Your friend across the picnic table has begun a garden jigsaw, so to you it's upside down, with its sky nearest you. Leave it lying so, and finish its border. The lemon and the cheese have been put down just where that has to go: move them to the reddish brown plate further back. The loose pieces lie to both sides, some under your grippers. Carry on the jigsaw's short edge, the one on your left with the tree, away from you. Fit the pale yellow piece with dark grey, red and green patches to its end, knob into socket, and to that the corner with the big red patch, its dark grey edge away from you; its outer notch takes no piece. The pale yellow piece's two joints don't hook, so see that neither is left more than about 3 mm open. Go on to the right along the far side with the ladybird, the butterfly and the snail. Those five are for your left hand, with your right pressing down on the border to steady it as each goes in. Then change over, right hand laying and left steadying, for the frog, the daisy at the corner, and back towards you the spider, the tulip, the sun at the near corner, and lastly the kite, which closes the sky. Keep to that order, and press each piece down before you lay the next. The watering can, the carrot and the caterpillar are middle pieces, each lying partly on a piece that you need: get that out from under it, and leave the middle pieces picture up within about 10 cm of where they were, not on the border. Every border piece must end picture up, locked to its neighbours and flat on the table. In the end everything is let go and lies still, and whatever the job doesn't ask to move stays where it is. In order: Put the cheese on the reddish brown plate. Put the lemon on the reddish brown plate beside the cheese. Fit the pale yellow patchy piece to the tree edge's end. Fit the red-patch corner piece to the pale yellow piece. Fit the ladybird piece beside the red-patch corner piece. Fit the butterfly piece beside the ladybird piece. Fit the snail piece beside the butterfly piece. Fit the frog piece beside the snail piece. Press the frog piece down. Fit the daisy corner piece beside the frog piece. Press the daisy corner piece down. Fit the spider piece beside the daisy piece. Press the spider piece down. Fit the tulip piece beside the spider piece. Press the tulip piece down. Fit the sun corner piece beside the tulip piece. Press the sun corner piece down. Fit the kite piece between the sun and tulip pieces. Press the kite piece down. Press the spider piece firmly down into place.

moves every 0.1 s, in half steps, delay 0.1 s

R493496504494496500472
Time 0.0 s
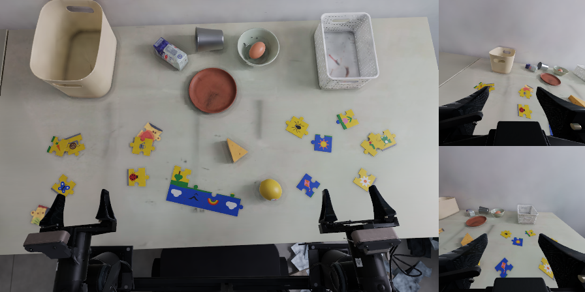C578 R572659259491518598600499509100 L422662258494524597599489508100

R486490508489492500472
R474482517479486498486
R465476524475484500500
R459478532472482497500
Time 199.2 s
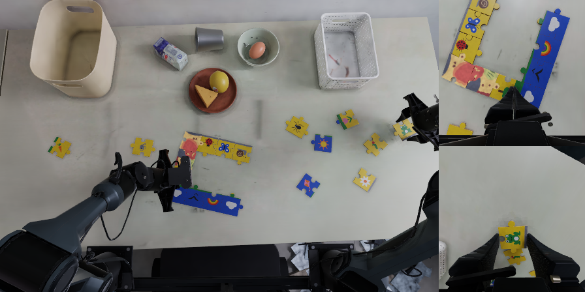C578 R635699304500600501539500408053 L471706268535594505509501400000

R448500493499454499500 L496508493
R435500491499450499500 L496508493
R427502491500450500500 L496508493
R427502491500450500500 L496508493
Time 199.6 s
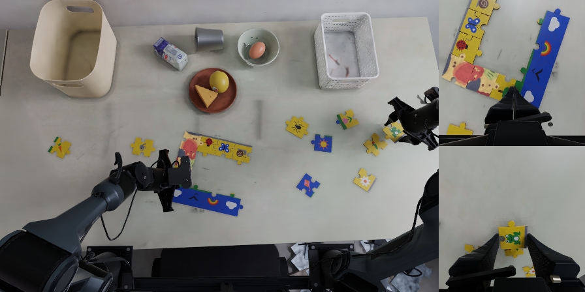C578 R626699303500600500560500420053 L471706268535594505509501400000

R427502491501450499500 L496508493
R428502490501450499500 L496508493
R425500490501450499500 L496508493
R425500490501450499500 L494508494
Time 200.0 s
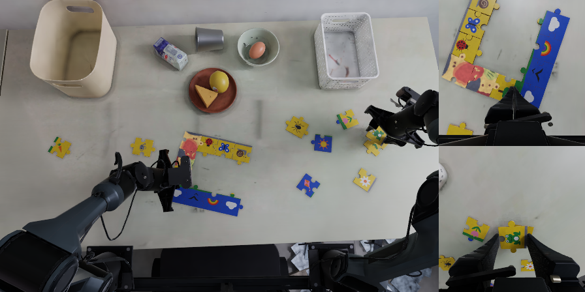C578 R613699301500600500580500441053 L471706268535594505509501400000

R425500490501450499500 L494508494
R427502491499450499500 L496508493
R427502491499450499500 L496508493
R425502490500450500500 L496508493
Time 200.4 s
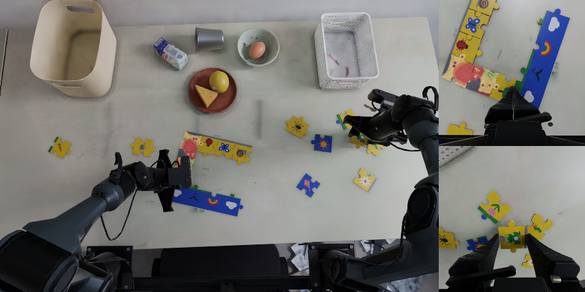C578 R600699299500600500594500466053 L471706268535594505509501400000

R425502490501450499500 L496508493
R425502490501450499500 L496508493
R425500490500452500500 L496508493
R425500490500450500500 L494508494
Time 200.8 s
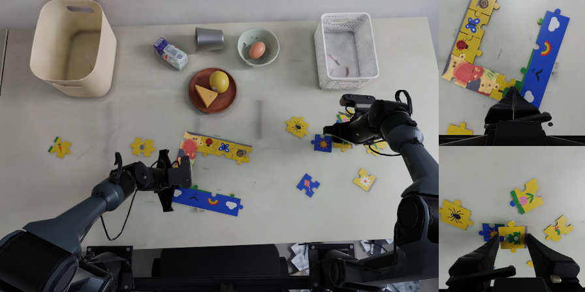C578 R589699297500600500600500492053 L471706268535594505509501400000

R425500487500450500500 L494508494
R424502488500450500500 L496508493
R424502488500452500500 L496508493
R424502488500452500500 L496508493
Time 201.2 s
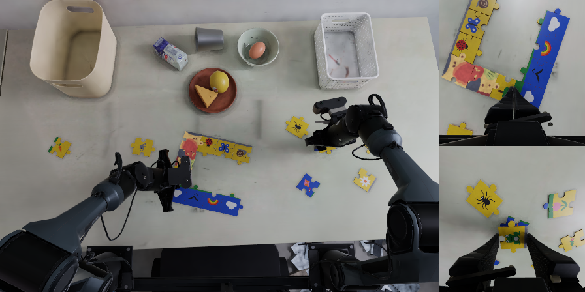C578 R574699295500600500597500524053 L471706268535593505509501400000

R424500488501452499500 L496508493
R424500488501450499500 L496508493
R424500488500450500500 L496508493
R425502487500450500500 L496508493
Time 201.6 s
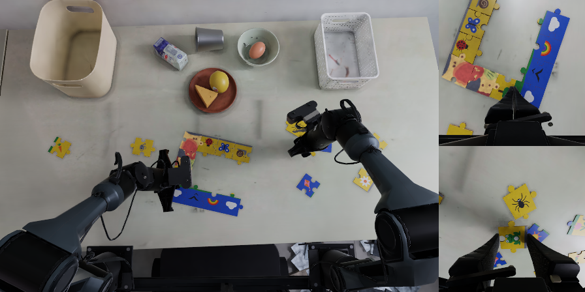C578 R561699293500600500586500551053 L471706268535593505509501400000

R425502487500452500500 L494508494
R424502488500452500500 L494508494
R424500491500452500500 L496508493
R422502493500450500500 L496508493
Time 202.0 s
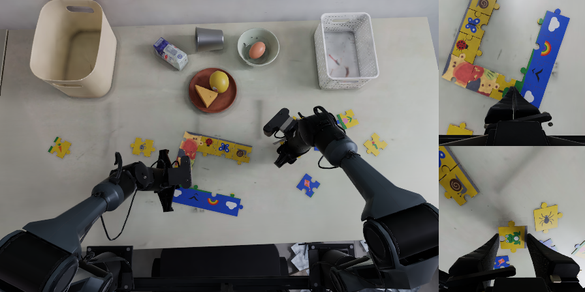C578 R548698290499600501568500573053 L471706268535593505509501400000

R428508490499454499500 L496508493
R438512488497460497500 L496508493
R449514491497468497500 L496508493
R470512496496480499500 L496508493
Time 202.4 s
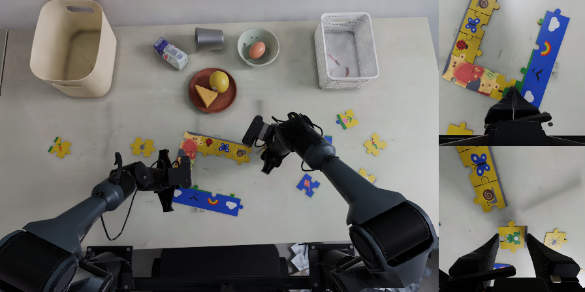C578 R536698289499600502547499588053 L471706268535593505509501400000

R477512497497480497500 L496508493
R479514498497478497500 L494508494
R480516497497478497500 L494508494
R480514497497478497500 L496508493
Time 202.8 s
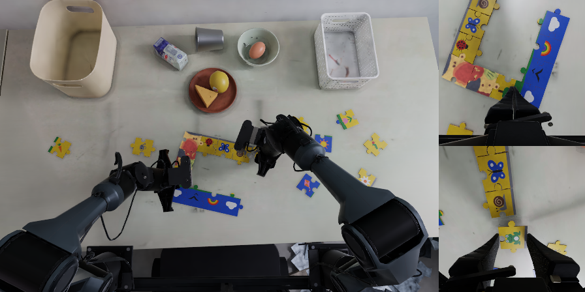C578 R532700288499600502535499594053 L471706268535593505509501400000

R487512499499484499500 L496508493
R493512499499492499500 L496508493
R496514499 L496508493
R497516497 L496508493
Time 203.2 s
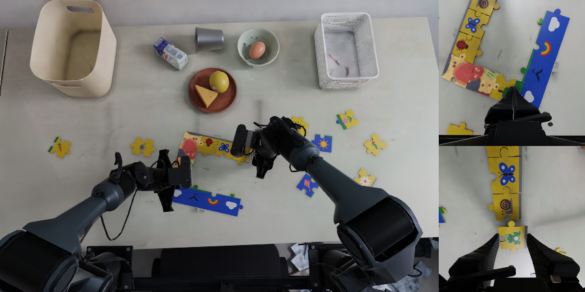C578 R530701287499600501528499596053 L471706268535593505509501400000

R497518497 L494508494
R500518497 L494508494
R501518496 L496508493
R501516496 L496508493
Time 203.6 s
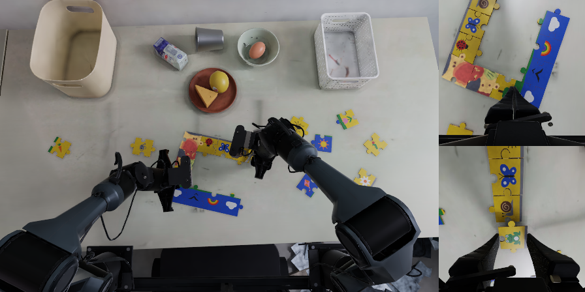C578 R529702287499600502527499596053 L471706268535593505509501400000

R501516496 L496508493
R501514496 L496508493
R503514497 L496508493
R503512497 L496508493
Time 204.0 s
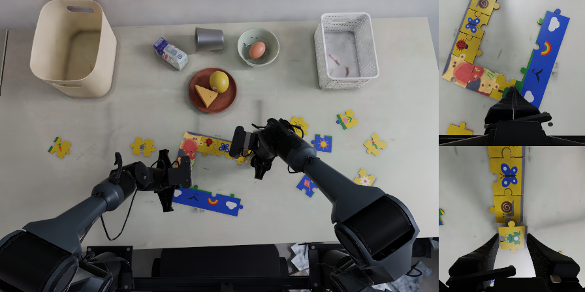C578 R529702287499600502527499596053 L471706268535593505509501400000

R503512497 L496508493
R503510497 L494508494
R501506499 L494508494
L496508493
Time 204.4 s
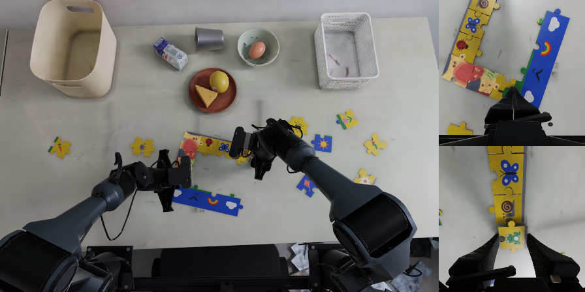C578 R529704287499600500527500596053 L471706268535593505509501400000

L496508493
L496508493
L496508493
L496508493
L496508493
L496508493
R499500499 L496508493
R497502497 L494508494
R497504497 L494508494
R499506496 L496508493
R499504496 L496508493
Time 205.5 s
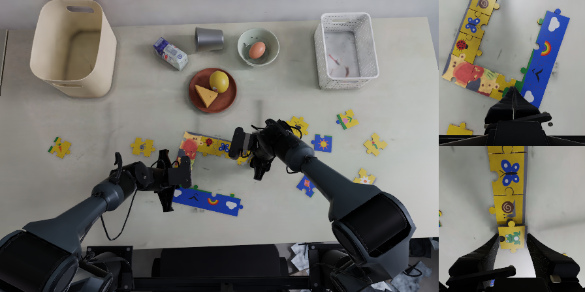C578 R529704286500600500527500596053 L471706268535593505509501400000

R499504496 L496508493
R497504497 L496508493
R499504499 L496508493
R499504499 L494508494
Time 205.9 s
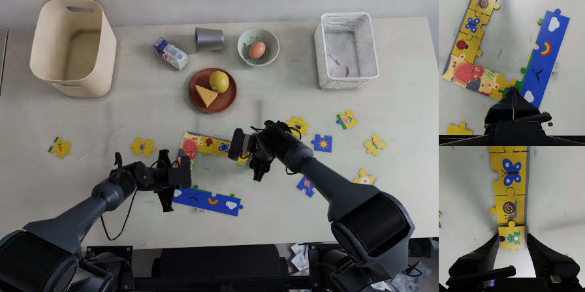C578 R529705286500600500527500596053 L471706268535593505509501400000

R500504500 L494508494
R500506500 L496508493
R500506500 L496508493
R501504499 L496508493
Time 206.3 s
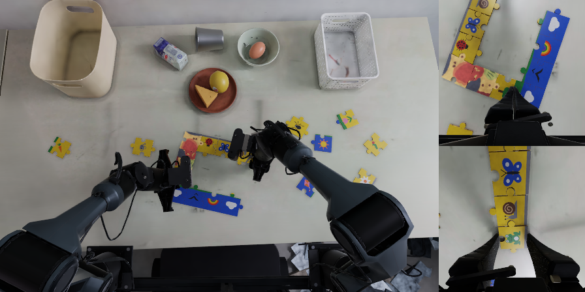C578 R528705286500600500527500596053 L471706268535593505509501400000

L496508493
L496508493
L494508494
L494508494
L496508493
L496508493
L496508493
L496508493
L496508493
L496508493
L494508494
L494508494
R500500500500500500490 L496508493
R500498500 L496508493
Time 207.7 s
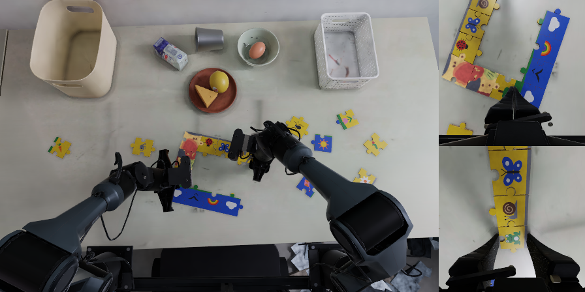C578 R528706286500600500527500596053 L471706268535593505509501400000

R500498500500500500509 L496508493
R500498500500500500509 L496508493
R500498500500500500506 L496508493
L496508493
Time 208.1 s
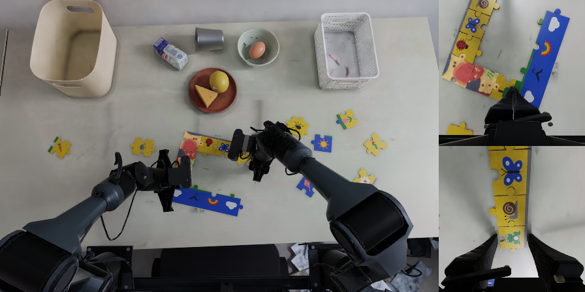C578 R528706286500600500527500596059 L471706268535593505509501400000

L494508494
L496508493
R500478500 L496508493
R499456499 L496508493
R496462501 L494508494
R490474504 L494508494
R490492504500500500460 L496508493
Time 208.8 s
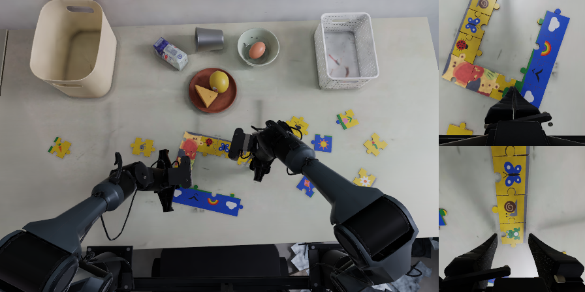C578 R528702285499600500527500596060 L471706268535593505509501400000

R493502504500500500460 L496508493
R494510503500500500471 L496508493
R496514504500500500490 L496508493
R497512503 L496508493
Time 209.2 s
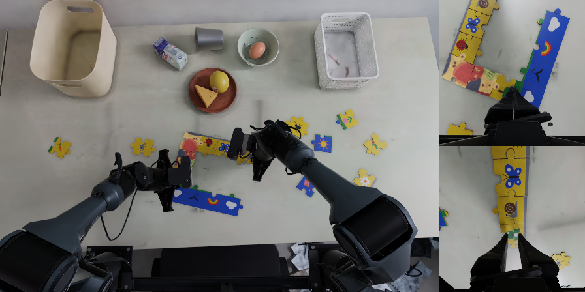C578 R528703285500600500527500596018 L471706268535593505509501400000

R497508503 L496508493
R497504503 L494508494
R497504503 L494508494
R497504503 L496508493
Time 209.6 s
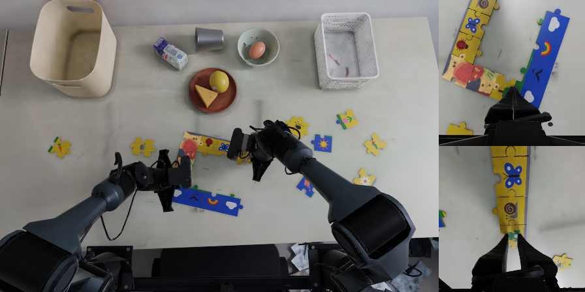C578 R528703286500600500527500596016 L471706268535593505509501400000

R497502503 L496508493
R497506503 L496508493
R497510503 L496508493
R497514500 L496508493
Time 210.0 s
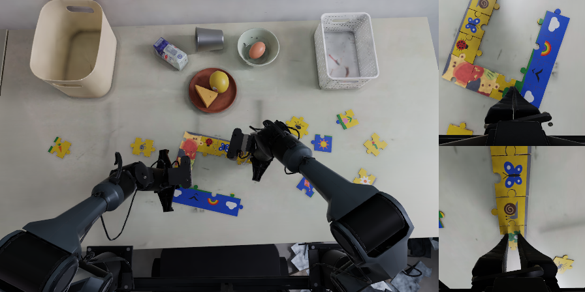C578 R528704286500600500527500596016 L471706268535593505509501400000

R500516497 L494508494
R501512496 L494508494
R501510496 L496508493
R501510496 L496508493
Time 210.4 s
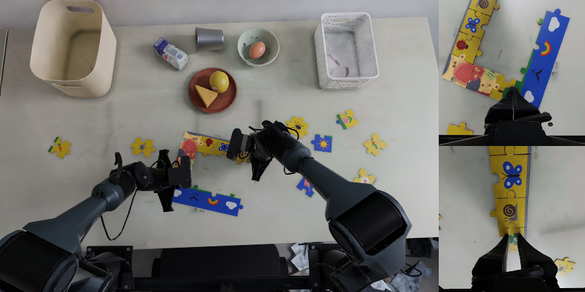C578 R528705286499600501527500596016 L471706268535593505509501400000

R501510496 L496508493
R501510496 L496508493
R501510496 L496508493
R503508497 L496508493
R501508496 L494508494
R501508496 L494508494
R501508496 L496508493
R501508496 L496508493
R501508496 L496508493
R501508496 L494508494
R501508496 L494508494
R501484496 L496508493
R503458494 L496508493
R503458494 L496508493
R503462497 L496508493
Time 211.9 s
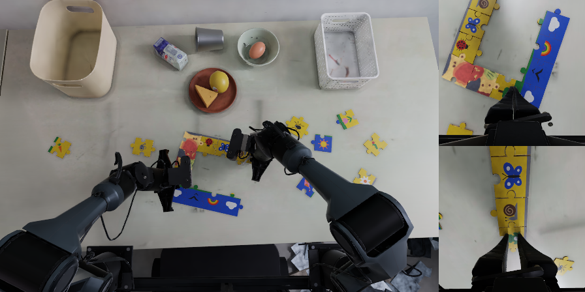C578 R528704286499600501527499596016 L471706268535593505509501400000

R514468497499516501540 L496508493
R527470496499532501540 L496508493
R547476490499544501536 L494508494
R567484485497548500517 L494508494
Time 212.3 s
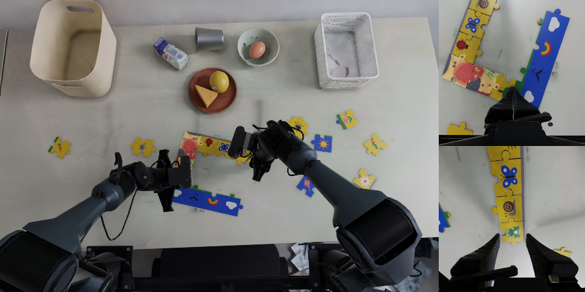C578 R529700285499600501535499594056 L471706268535593505509501400000

R574490483497550500506 L496508493
R574490486499550501500 L496508493
R572490490501550501500 L496508493
R571488492503550503500 L496508493
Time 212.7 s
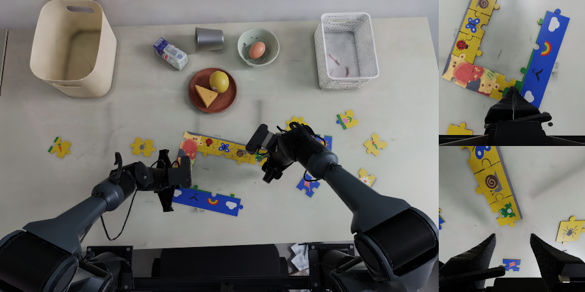C578 R541700281500600498559501580067 L471706268535593505509501400000

R571490492504550501500 L496508493
R571490492504548501500 L496508493
R571490492504548501500 L496508493
R571490492503548503500 L494508494
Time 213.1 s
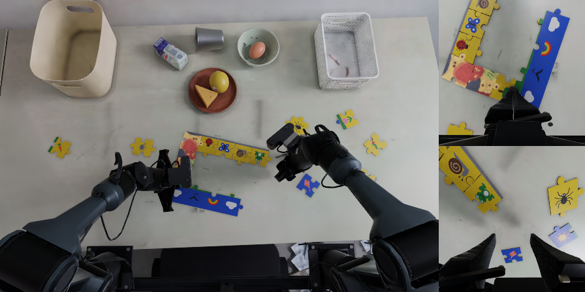C578 R553700279500600499579501561067 L471706268535593505509501400000

R571490492501548501500 L494508494
R572490490503548500500 L496508493
R572490490503548500500 L496508493
R571492489503550500500 L496508493
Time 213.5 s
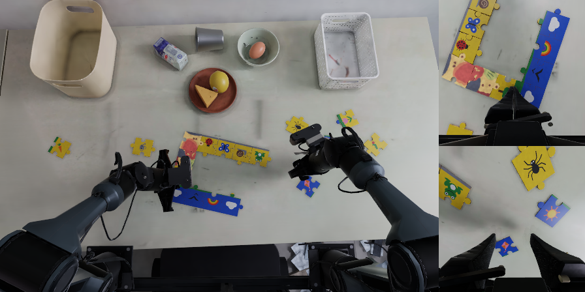C578 R564700277499600499593501537067 L471706268535593505509501400000

R574492489503548500500 L494508494
R574492489503548500500 L494508494
R574492489503548500500 L496508493
R574492489503548500500 L496508493
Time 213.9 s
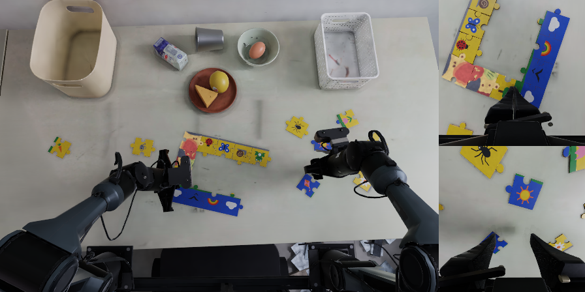C578 R576700275499600499600501510067 L471706268535593505509501400000

R575492488501548499500 L496508493
R575490488501546499500 L496508493
R575490488503546497500 L496508493
R572490485503544497500 L496508493
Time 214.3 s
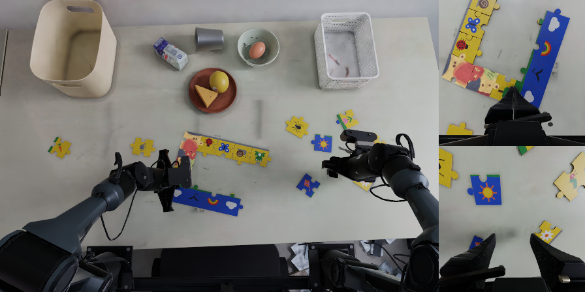C578 R587700273499600499598501482067 L471706268535593505509501400000

R551492489501532499500 L494508494
R545492492501526499500 L494508494
R541492493501524499500 L496508493
R542494495501524499500 L496508493
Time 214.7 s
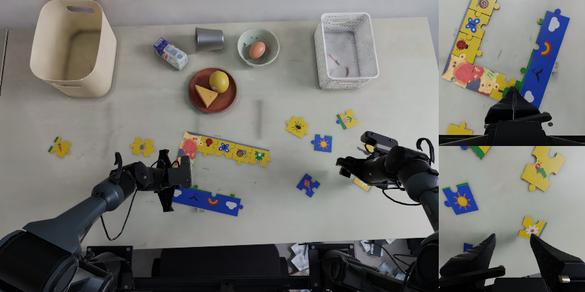C578 R595700271499600500593501464067 L471706268535593505509501400000

R538494496501522499500 L496508493
R528492500501514499500 L496508493
R524496502501514499500 L496508493
R521500502501514499500 L496508493
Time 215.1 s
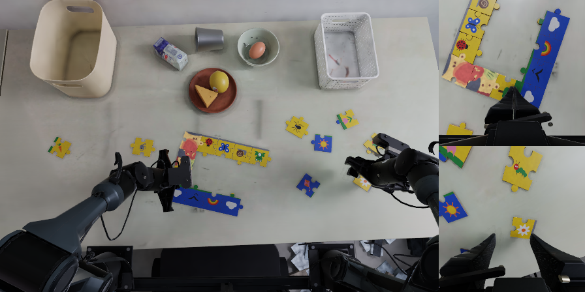C578 R600699270499600500589501454067 L471706268535593505509501400000

R523502500501518499500 L494508494
R524502502501518499500 L494508494
R524502502501518499500 L496508493
R521502502501514499500 L496508493
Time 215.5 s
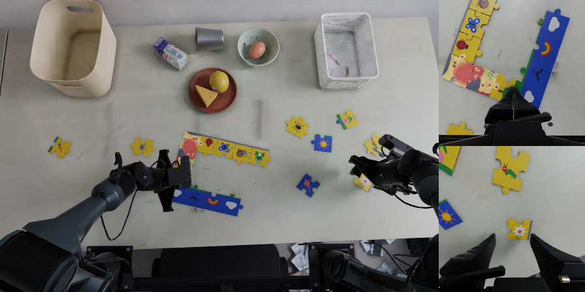C578 R602700269499600500584501446067 L471706268535593505509501400000

R516498501501510499500 L496508493
R511496503 L496508493
R508496503 L496508493
R508496503 L496508493
